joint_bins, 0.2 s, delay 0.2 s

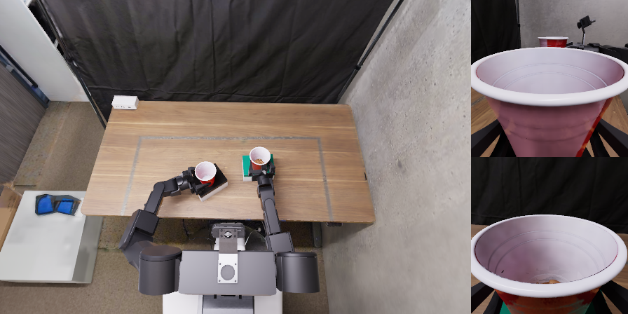R joints -9 2 11 -87 -3 -2 7, 538 -128 152, 99 15 -1, 15 -99 0, 81. L joints 24 -30 -26 69 24 -59 15, 456 129 138, 35 -94 0, -94 -35 1, 78. Camera -81 -23 1340, 47 1 -88, 2 -100 0

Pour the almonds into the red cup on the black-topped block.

125 130 137 120 143 131 135 200 128 128 128 128 128 128 128 191
